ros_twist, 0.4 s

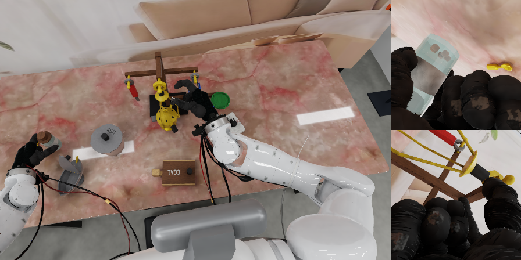R 497 -36 277, 32 91 25, -95 32 3, 35, tips 7 -122 201, 6 -171 200, 8 -122 130, 21 -121 123, 31 -118 111. L 484 472 72, 60 -67 -44, 70 70 -13, 45, tips -16 112 192, -14 174 194, -1 122 125, 9 123 120, 18 125 100. Camera 78 -32 914, 40 -7 -91, -17 -99 0

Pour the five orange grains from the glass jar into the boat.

right_twist: {linear: {x: -0.047, y: 0.041, z: -0.010}, angular: {x: -0.02, y: 0.04, z: 0.02}}
right_gripper: {position: 0.038}
right_thumb: {thumb_x: 0.000, thumb_y: 0.000, thumb_z: 0.000}
right_index: {index_x: 0.000, index_y: 0.000, index_z: 0.000}
right_middle: {middle_x: 0.000, middle_y: 0.000, middle_z: 0.000}
right_ring: {ring_x: 0.000, ring_y: 0.000, ring_z: 0.000}
right_little: {little_x: 0.000, little_y: 0.000, little_z: 0.000}
left_twist: {linear: {x: 0.019, y: -0.011, z: 0.065}, angular: {x: 0.00, y: 0.00, z: 0.00}}
left_gripper: {position: 0.000}
left_thumb: {thumb_x: 0.000, thumb_y: 0.000, thumb_z: 0.000}
left_index: {index_x: 0.000, index_y: 0.000, index_z: 0.000}
left_middle: {middle_x: 0.000, middle_y: 0.000, middle_z: 0.000}
left_ring: {ring_x: 0.000, ring_y: 0.000, ring_z: 0.000}
left_little: {little_x: 0.000, little_y: 0.000, little_z: 0.000}
